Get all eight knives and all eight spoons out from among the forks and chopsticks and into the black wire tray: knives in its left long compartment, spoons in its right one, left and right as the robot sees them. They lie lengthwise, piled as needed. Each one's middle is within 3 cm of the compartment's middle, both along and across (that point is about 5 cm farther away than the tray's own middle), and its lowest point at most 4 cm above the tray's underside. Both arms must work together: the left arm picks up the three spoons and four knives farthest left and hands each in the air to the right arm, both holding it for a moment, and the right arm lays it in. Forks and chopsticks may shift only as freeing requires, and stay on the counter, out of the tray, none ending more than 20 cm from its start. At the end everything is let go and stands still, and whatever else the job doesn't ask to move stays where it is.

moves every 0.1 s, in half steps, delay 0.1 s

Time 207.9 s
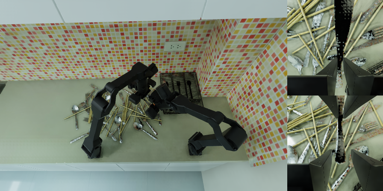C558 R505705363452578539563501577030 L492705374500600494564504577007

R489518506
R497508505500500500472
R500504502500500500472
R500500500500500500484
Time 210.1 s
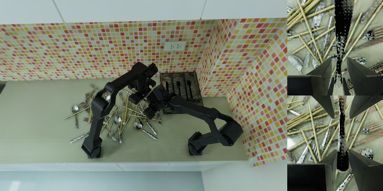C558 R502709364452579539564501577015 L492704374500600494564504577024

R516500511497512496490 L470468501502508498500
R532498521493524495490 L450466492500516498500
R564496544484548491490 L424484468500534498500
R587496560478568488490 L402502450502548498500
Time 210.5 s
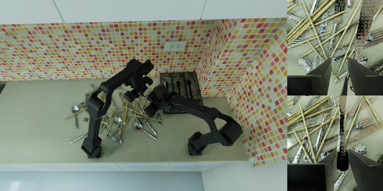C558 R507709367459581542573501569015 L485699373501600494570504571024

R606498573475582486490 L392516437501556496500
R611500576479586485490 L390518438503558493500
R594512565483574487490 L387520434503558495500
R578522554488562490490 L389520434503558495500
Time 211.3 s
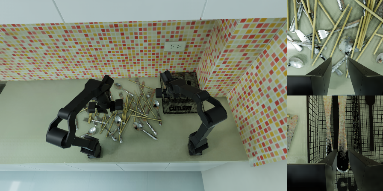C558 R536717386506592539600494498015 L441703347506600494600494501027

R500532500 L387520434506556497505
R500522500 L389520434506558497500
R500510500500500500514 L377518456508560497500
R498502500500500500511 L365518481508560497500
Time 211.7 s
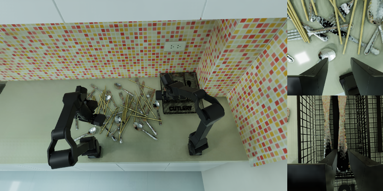C558 R536723386506592538600494498015 L422706335508600495594491467035

R500486500500500500510 L373518455508560497500
R498472500500500500495 L387520418506560497500
R477448494498502502500 L407520406506556497500
R457430485494506503500 L420518414506554497500
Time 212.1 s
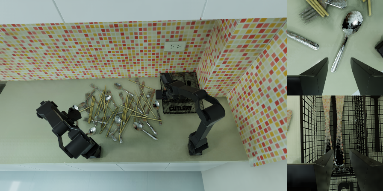C558 R535720386506592538600494498025 L394711323511599499568491427035

R421440475485514507500 L440512443504536499500
R395460467475522510500 L454508467502524500500
R382490463471526509511 L478504488502510500500
R384510465471526507511 L493502495
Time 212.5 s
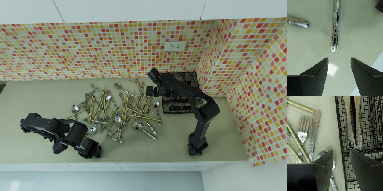C558 R518710381506596526599497487028 L383713313512599500549494413035

R415518476480520503505
R447512485488512502500
R477506496494504501500
R491502497
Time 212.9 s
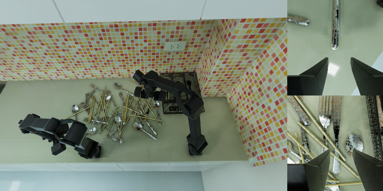C558 R503713377507599513597497476035 L382713313512599500549494413035

hold
hold
hold
L507506507500500502494
L514514510501502504494
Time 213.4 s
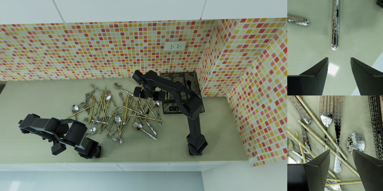C558 R503713376507599512597497475035 L383713313512599500549494413033

R502508510502500502494 L525530516504504510494
R503516520502500502494 L532540521506504511500
R507532529502502502489 L527542516505502507500
R506546535502502502495 L514538510503502506500
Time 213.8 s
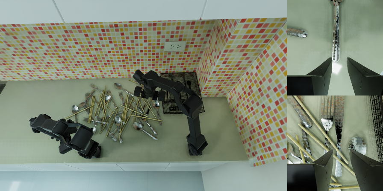C558 R503715379506599513597498475025 L388719316507600502547498412024

R504550524 L505532503
R502546512500500500505 L500528502
R500538502 L500522500
R500532500 L500520500
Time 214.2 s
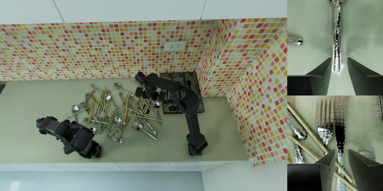C558 R504724383506599514597498474020 L390725317505600503546500411024

R500520500 L500514498
R500512500 L500510500
R500506498500500500494 L500504500500498500494
R500504498500500500494 L500502500500498498494
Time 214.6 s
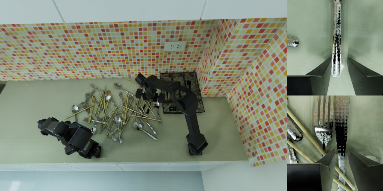C558 R504728383505599514597499474019 L390728316505600503546500411024

R500504500500500500490 L500502500500500498487
R502504500498500500492 L500502500500502500491
R504502497498500500493 L500502500500500500494
R504504497498500498494 L502502498500500500492
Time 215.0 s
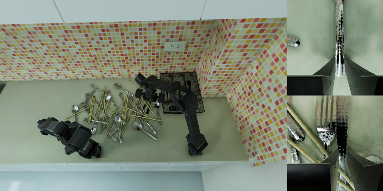C558 R503728383504599515597500475009 L390728317505600504547501412012

R504504499500500498495 L500502498500500500495
R502502500500500500495 L500502500500500500495
hold
hold
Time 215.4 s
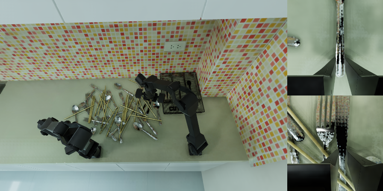C558 R504728383504599515597500474009 L390728317505600504547501412011

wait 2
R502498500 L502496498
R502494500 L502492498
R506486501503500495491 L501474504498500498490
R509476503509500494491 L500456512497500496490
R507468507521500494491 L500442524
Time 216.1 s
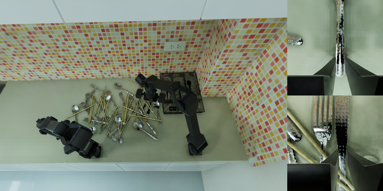C558 R505727383507599515597497474009 L389725317506600503546500411011

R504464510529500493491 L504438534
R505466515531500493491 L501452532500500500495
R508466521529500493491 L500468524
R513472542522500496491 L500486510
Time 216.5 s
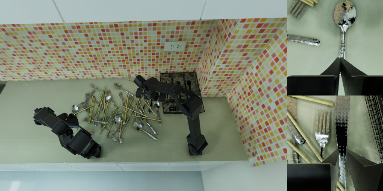C558 R507721385512594533597496474009 L390714323507600502547498412000

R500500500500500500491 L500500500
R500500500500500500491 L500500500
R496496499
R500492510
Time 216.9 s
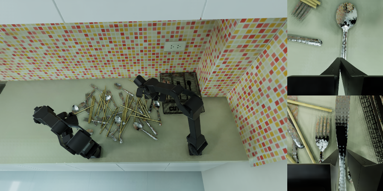C558 R507721385514593535597496474009 L390713323507600502547498412000

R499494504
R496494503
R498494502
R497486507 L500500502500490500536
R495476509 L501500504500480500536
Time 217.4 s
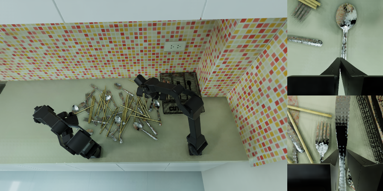C558 R508720387514592538596496474009 L390713324507600502547498412000

R513460526494494503491 L500500510502460500528
R529450538489490506491 L500500512502442500506
R560454557480478514491 L500500514502430500500
R581466567473470519491 L500498514502424500500
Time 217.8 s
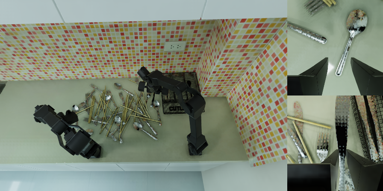C558 R512712393509594533598498479009 L390713326506600504572498431036

R587496568473466523491 L501500516502422500500
R582520563478468524491 L501500516502422500500
R552544542487478517491 L501500516502422498500
R526554522493488509491 L500500514502422498500
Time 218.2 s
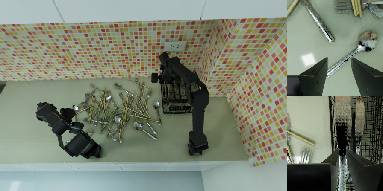C558 R528713406489598516599511498009 L390713329503600506598498478036

R507556505 L500500514502426500500
R502550502 L500500514502432500500
R500534500 L500500510500452500500
R498522500 L499500506500468500500
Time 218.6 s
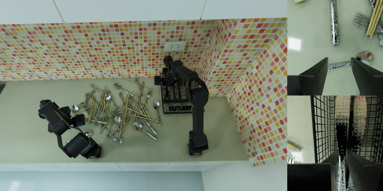C558 R530722408486598513599514502009 L391713332500600507597498522036

R500508502500500500514 L500500502500486500500
R500504500500500500511
R500498500500500500510
R500500500500500500495
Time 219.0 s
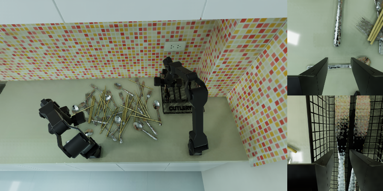C558 R530725408486598513599514502020 L390713333499600506593498537036

hold
hold
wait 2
R500486500
R500474500
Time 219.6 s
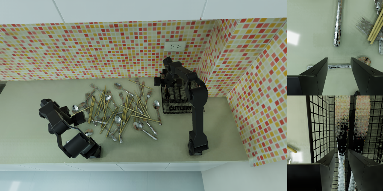C558 R530725408486598513599514502020 L390713333499600506593498536036

R487450494
R475432486
R444434469499506496500
R421448455499510492500
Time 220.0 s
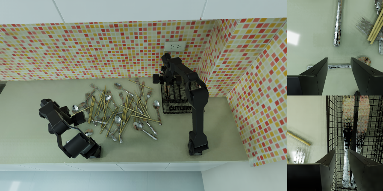C558 R526715406486598513599513501020 L390713333499600506593498536036

R399468442498512490500
R392482439498514490500
R390496438498516490516
R390504438500516490516
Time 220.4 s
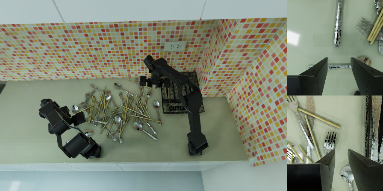C558 R506709395495599513600506492024 L390713333499600506593498536036

R396512441500514490508
R401516444501514492500
R428514460501510494500
R453508476501506496500
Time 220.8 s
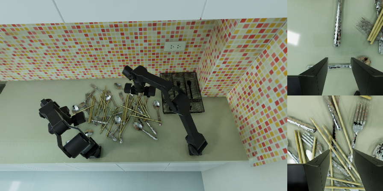C558 R488711384503599513599499484035 L390713333499600506593498536036

R483502493
R494500499
hold
hold
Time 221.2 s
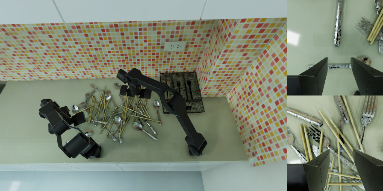C558 R482712381505599514598498481035 L390713333499600506593498536036

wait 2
R503504506498500500494
R506510511496500501494
R512518524492500503487
R516526532490500504487
R516530536490500504487
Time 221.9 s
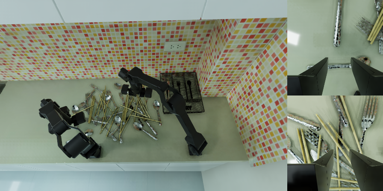C558 R483714383505599512598498481025 L390713332499600506593498536036

R514532532490500504496
R508534521494500503493
R504536511498500502505
R500532502500500502506
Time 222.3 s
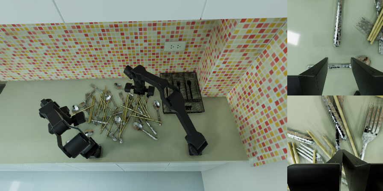C558 R487721389502600505598499480000 L390713332499600506593498536036

R500526500500500500506
R500518500498500500505
R500512498498500500505
R494506487
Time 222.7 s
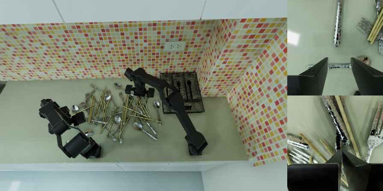C558 R487726389502600505598499480001 L390713332499600506593498536036

R490502477
R484498468 L496506511498502500494
R484498464 L492512522496506499494
R486500466 L484526537494510499494
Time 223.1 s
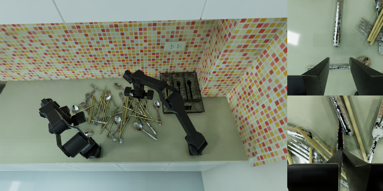C558 R485727385502600504598499480001 L390714334500600506594498535029

R487500470 L480536548492510499500
R493500483500500500525 L484542537492508499500
R497498494502500500525 L492540524494504499500
R500498500500500500513 L495534509
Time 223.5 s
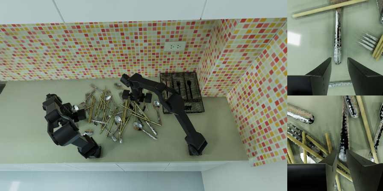C558 R483727380502600505598499480022 L387721341501600500596499529025

L498530502
R505502507 L500526500
R509506517 L500522500
R508510513 L500516500
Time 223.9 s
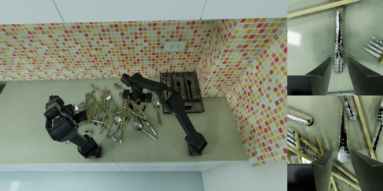C558 R483727381502600505598499480027 L387727342501600499596499529025

R503510504 L500510500
R498508498 L500504500
R500506498
R500504498
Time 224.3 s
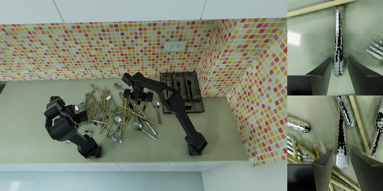C558 R484728383502600505598499480027 L387728342501600500596500529025

hold
R500504498
R500504498
R500504498
R500504498
R500504498
R500504498
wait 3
R500502498500500500494 L500502500500500500494
R500502498500500500494 L500502500500500500494
R500504498500500500487 L500502500500500500487
R502502500500500500489 L502502500500500498490
R504504499500500498490 L502502500500500498491
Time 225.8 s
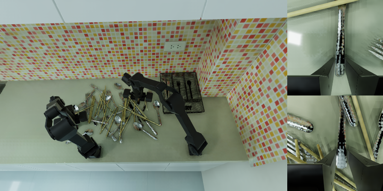C558 R483728383501600506598500480017 L386728341499600499596501529015

R504502497500500498491 L502502500500500500493
R504502497498500498492 L502502500500500500495
R504502499498500498495 L502502500500500498495
hold
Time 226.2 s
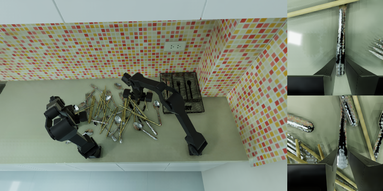C558 R483728383501600506598501480014 L386728341499600499596501529011

hold
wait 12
R502498498 L502496500
R502496498 L502492500
R501484492492500499490 L500476500496500499490
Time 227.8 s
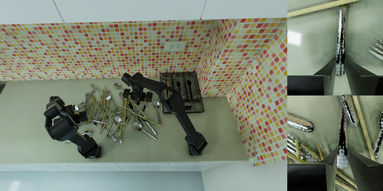C558 R483728383501600506598500480014 L387728341500600499596500529011

R502474487486500500490 L496460501493500497490
R502458477478500504490 L481454493491500497490
R502450467474500504490 L465456484491500497490
R498450454475500506490 L441466474494500499490
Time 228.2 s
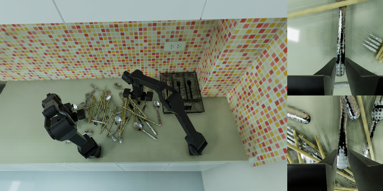C558 R484723379501600494598497480014 L385721340504600494596498529011

R494456444479500506490 L425476466496500499490
R489466433485500505490 L421482463
R485472421489500504490 L423482465496500501490
R481480414490500504490 L441486476
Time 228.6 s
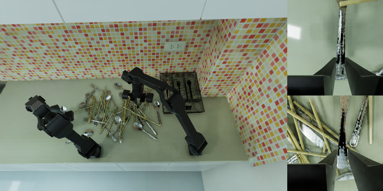C558 R484716369499598480598497480014 L373717335505600492595498530011

R482480416492500503490 L461490484
R486472427 L483496493
R487464437502500502490 L493496497
R491464459506500501490 L498498500
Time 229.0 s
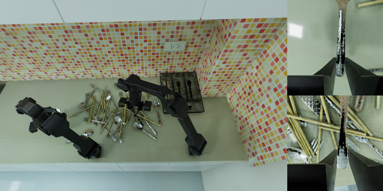C558 R480712351498597476598497481014 L364715331505599490596498529011

R494470479508500501490
R499480494
R500490500
R498494502
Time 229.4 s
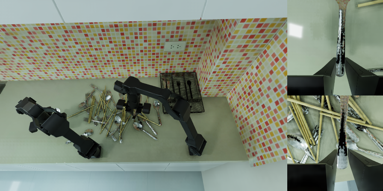C558 R479707346499598479598497481014 L364715331505599490596498529011

R500494500
R498494502
R498496502
R500496500
hold
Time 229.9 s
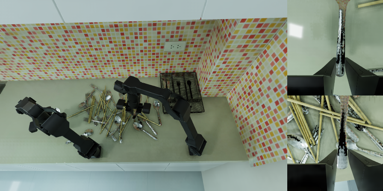C558 R479707347498598479598498481014 L364715331505599490596498529011

hold
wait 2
R516500511
R530502523504498499490
R563504546508494499490
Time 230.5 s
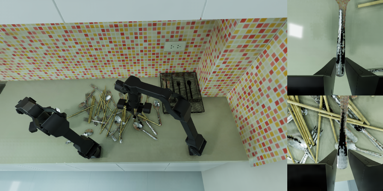C558 R481707348498598479598498480014 L364715331505599490596498529011

R586506564514490498490
R605506577516488499490
R609508579516488499490
R609508579514488498490
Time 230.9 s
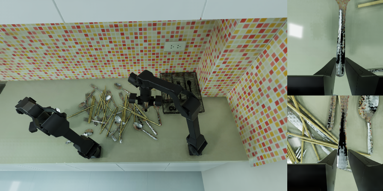C558 R498708361499599488599499487014 L364715331505599490596498529011

R609510579513488496490
R609510579515488493490
R609514579515488493490
R597520571511488494490 L517500507500510498490
